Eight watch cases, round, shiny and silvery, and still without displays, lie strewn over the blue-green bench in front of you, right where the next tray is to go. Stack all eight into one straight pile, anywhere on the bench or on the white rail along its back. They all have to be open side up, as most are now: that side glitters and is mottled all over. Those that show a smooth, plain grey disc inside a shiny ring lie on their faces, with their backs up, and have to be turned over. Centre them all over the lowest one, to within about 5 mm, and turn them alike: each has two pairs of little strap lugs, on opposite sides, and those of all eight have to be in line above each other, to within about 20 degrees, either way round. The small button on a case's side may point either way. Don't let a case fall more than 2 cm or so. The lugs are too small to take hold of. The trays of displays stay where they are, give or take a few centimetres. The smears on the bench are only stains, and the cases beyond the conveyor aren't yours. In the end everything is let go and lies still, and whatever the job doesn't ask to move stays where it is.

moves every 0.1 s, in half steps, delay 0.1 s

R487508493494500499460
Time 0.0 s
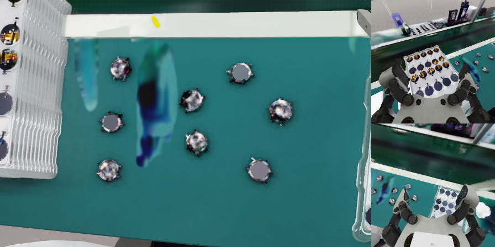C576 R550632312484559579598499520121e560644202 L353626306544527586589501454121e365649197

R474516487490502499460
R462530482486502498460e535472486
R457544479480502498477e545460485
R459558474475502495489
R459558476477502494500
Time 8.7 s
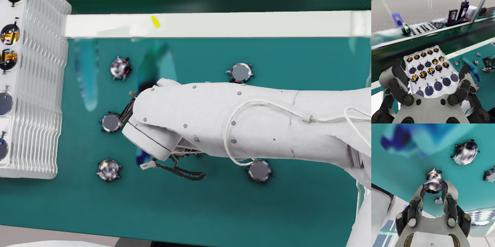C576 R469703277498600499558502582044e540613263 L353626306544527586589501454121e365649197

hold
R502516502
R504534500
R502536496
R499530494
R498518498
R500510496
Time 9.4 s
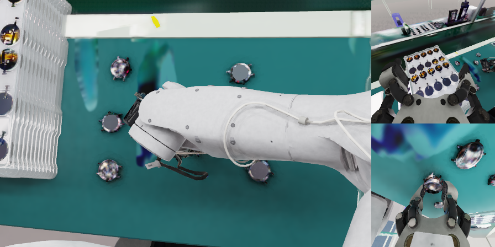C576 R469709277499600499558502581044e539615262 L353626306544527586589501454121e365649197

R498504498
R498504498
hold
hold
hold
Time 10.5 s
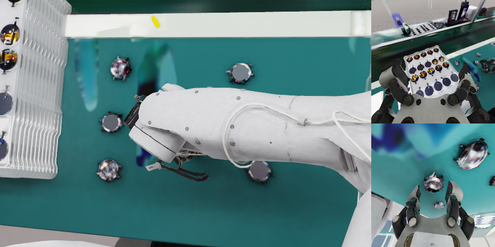C576 R470706276499600499557502582066e543614261 L353626306544527586589501454121e365649197

R546468483500504500500
R564480475
R567486470
R569492470502504500500
R569496470
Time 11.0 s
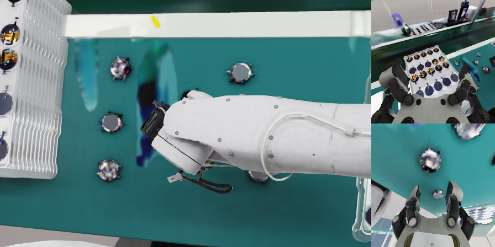C576 R482702270498600499559501581066e553610257 L353626306544527586589501454120e365649197

R569498470500504498500
R559500473
R542500481
R534504484500502500500
R531506488
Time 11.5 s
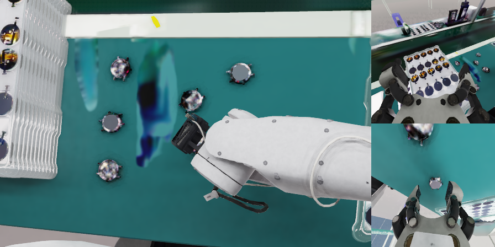C576 R495702265499600500560501580066e564607249 L353626306544527586589501454120e365649197

R529506487
R523504489
R517504492498502500500
R513502494
R508506495
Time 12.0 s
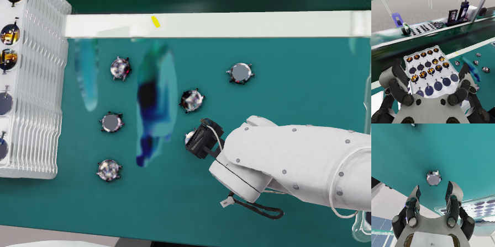C576 R500704262499600499561501579066e567607245 L353626306544527586589501454120e365649197

R504510496
R502512498
R502512500
R500508500
R500504498
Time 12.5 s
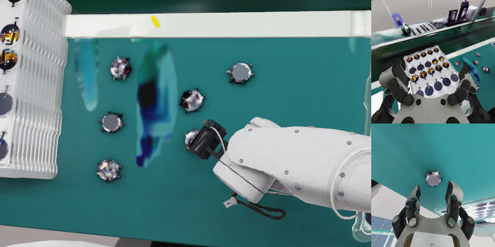C576 R501706262499600499561502579066e567607245 L353626306544527586589501454120e365649197

hold
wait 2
R500514500
R500528500
R502532498 Le481486478
R502526498 Le479484472
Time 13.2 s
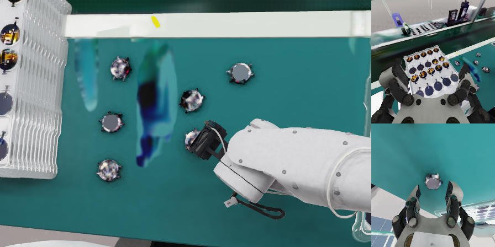C576 R501711262499600499561501579066e566609245 L353626306544526586589501455120e365648197

R502516498 L500506498
R500510500
R500504500500500500489
R500500500500500500489
R500500500500500500493
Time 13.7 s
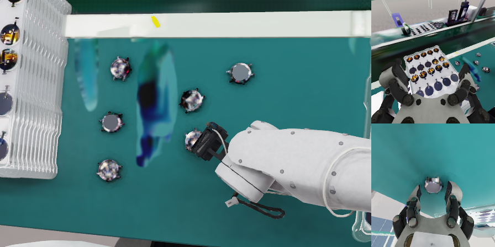C576 R501713262499600499561502579056e566610246 L353626306544527586589501454120e363647195

hold
hold
hold
hold
R500500500500500500460
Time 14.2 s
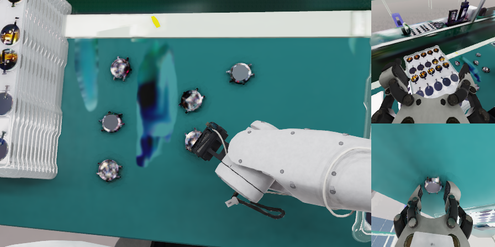C576 R501713262499600499561502579049e566610246 L353626306544527586589501454120e362646194

R500500500500500500460
R500500500500500500460 Le490490487
R500502500500500500460 Le490490487
R500490500502500502460 L520508496494506499460
R500480500502500502460 L540510496489512495460
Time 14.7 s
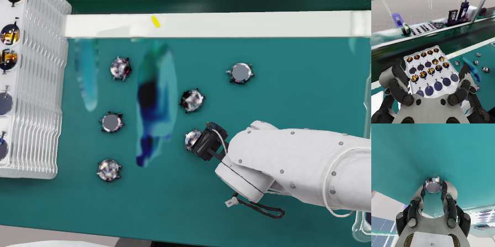C576 R500712262498600499561502579041e568609244 L355627305546529584588498452098e360644192

R498468504509496509490 L560510493485518492460
R495462511516494516490 L568514492483520490477
R495460511518494520490 L571516490481520490489
R493460511518494520490 L571516490481520490500e459468491
R493460511518494518490 L572514492483520490500e457466495
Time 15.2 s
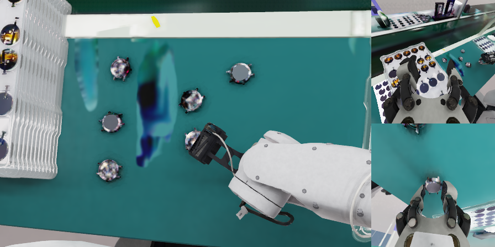C576 R498703264484598512556499583041e573606237 L370630304561535571579483441066e354641192

R491462513516496518490 L570516492481520490500
R491462513516496520490e530492444 L570516492481520490500
R492462515518494520490e528492443 L570516492483520490500
R491464513518494518490 L570516492483520490500
R491464513518494518490 L570516492481520490500e462472524
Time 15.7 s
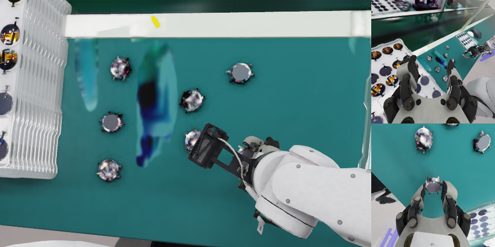C576 R495694268466590526551495586041e580602225 L388634301575540552565466432066e346635195

R489464513516496520490 L570514492481520490500e461470529
R492464515516496518490 L568516492481520490500
R490464515518494518490 L568516492483520488500
R490464515518494518490 L568516492481520490500
R490466515518494518490 L568516494481518490500
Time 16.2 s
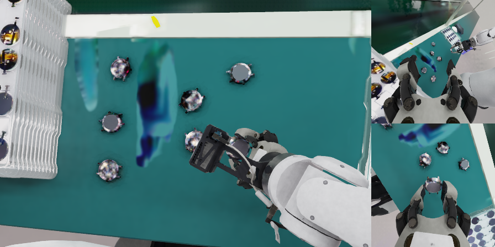C576 R491684272447576538547488588041e584599215 L407638299588539528546447429066e340631206

R489466513516494518490 L568514494483518490500
R489468513516494518490 L570514492481520488500e490488553
R490468515518494518490 L568514494481520488500e492490557
R490470515516494518490 L566518495481518490500
R490470515516496518490 L568516492481518490500
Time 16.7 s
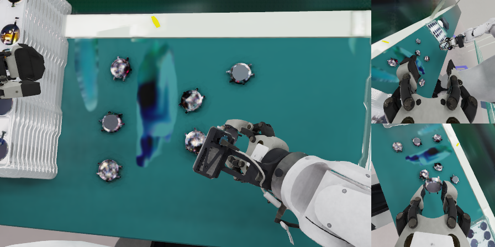C576 R487675276433560545544483588041e585598210 L423642297594534507530433432066e340631218

R492468517518496518490 L570512494481518490500
R490468515518494518490 L568512496481518488500e525508558
R490470515516494518490 L570512494481518488500e524504556
R488472515516494518490 L568518494481518490500
R486470516516492518490 L568514494481518490500
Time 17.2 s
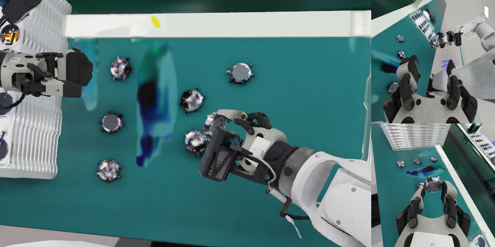C576 R483665280421536549542476587041e585599210 L441645294595524482509419442066e349634234

R486470518518494518490 L570514494481516488500
R486468518518494518490 L570514494481516488500e538502554
R484468516518492518490 L568514492479518488500e536494556
R491482511511496511490 L538512498487510495500
R493486511509498509490e496514504 L536510498490508497500
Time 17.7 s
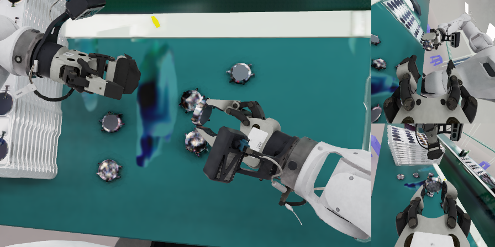C576 R479659283414519548542470586041e584601214 L455648292593513466495412453066e359636245

R489478511511496511490e495516507 L540510498487508495500
R489480511509496511490 L546510495487508493500e526490535
R495490507507498507490 L526508499491504495500e501480530
R495492507507498505490 L516510500492504499500
R495490507507498505490 L518508500492502499500
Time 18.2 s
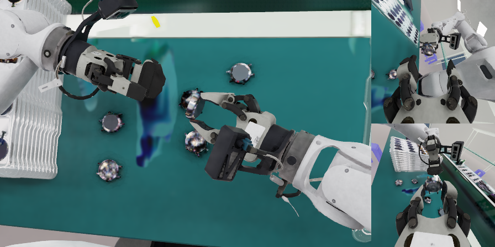C576 R477655285412508546542467585041e583603216 L463649291590506458488409461066e365634252

R495488507505498506490 L522506498494502497500
R495492507505498506490 L518506498494502497500e504486520
R497492506 L514506498494502499500e498480522
R497494506504500504490 L510510499494502503500
R496492504 L510506501
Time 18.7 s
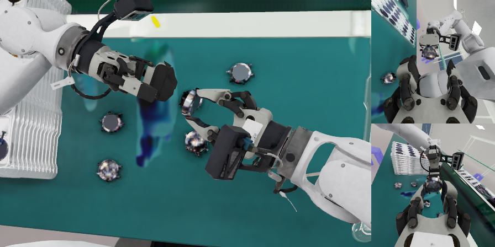C576 R476653286411503546542466584041e582604218 L467649290589503454485408465066e367633256

R496494504502500504490 L512504499496500498500
R496492504504498504490 L512506501494500497500e506488515
R498496504 L508506501e500486514
R500498504 L500508502
L498504504
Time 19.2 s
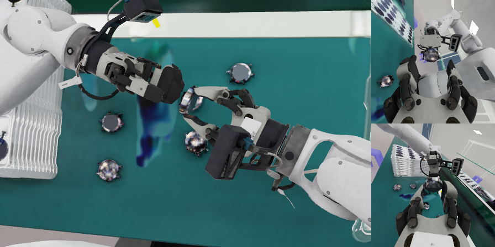C576 R476652286411500545542465584041e582605219 L469650289588500452483407467066e368631258

L498504504
L500504504
L500504504
L498504502
hold
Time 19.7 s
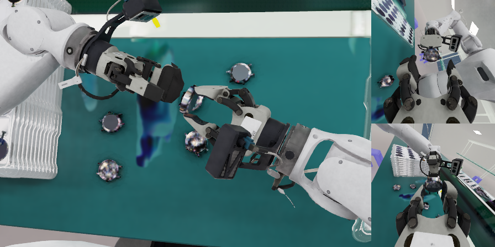C576 R476652287411500545542465584041e582605219 L469650290588500453483407467066e368631258

hold
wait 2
L521502488
L541504473
L539504469
L528500479
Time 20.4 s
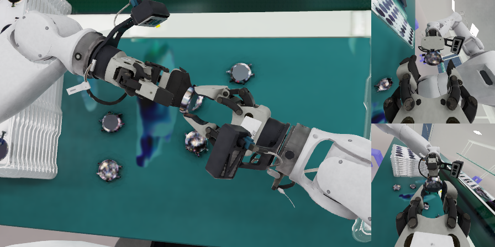C576 R476652287411500545542465584041e582605219 L475651286589500454483407468066e369632258

L515500490e501490510
L509498493e499488512
L502500498502502502488
L500498500502502500488
L500498500502502500493
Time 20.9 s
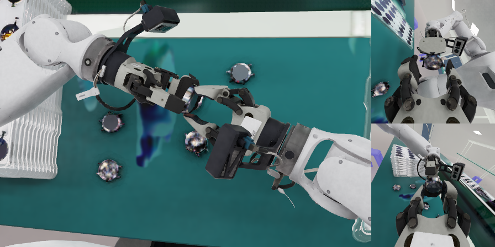C576 R476652287411500545542465584041e582605219 L476651285588500453483407468055e369631259

hold
hold
hold
L502500500500500500460
L502500500500500500460
L500500500500500500460
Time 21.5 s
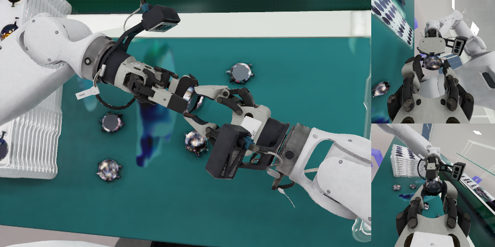C576 R476652287411500545542465584041e582605219 L476651285588500453483407467046e369631259

L500500500500500500460
R500500500500502500526 L500500500500500500460
R500500500500502500526
R515500490500500500522 L494500503
R530502483498500500505 L487500508
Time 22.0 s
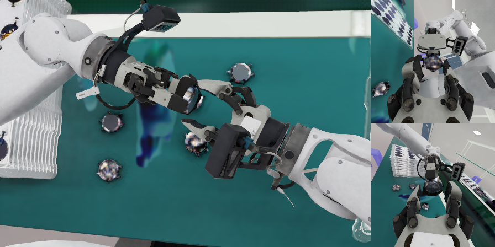C576 R477651286411500545542465584065e583604216 L476651285588500453483407468046e369630260

R549504486498508498500 L485514508507500509490e485480512
R559502489500514498500 L485528508514500521490e482472516
R566502499500516500500 L488534499519504526490
R567504509498518500500 L492534497519504528490
R568506517498518498500 L491534495519504530490
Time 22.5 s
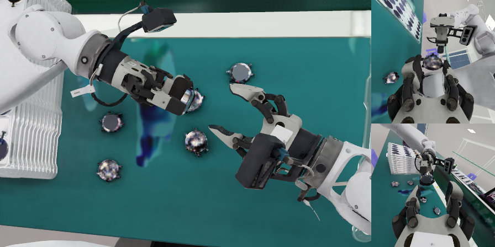C576 R490651285416500553550465579065e585600208 L474658286585522453499410457046e366626262

R566504517500518498500 L491534495521504530490
R567504521500518500500 L493534493521506528490
R567504521500520500500 L493534491521506528490
R567504523500520498500 L493534491521504528490
R567504521498518498500 L493532491521504528490
